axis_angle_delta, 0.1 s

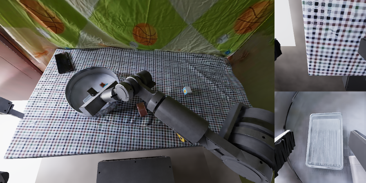R 492 225 56, 26 56 -79, 78 -60 -18, 65. L 412 535 104, -2 1 -100, 1 -100 -1, 96. Camera 265 51 580, 46 -9 -88, -6 -100 7

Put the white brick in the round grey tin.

right position: 0.0 0.0 1.3; rotation: -0.71 -0.58 -0.40 0.3; gripper: 6.3
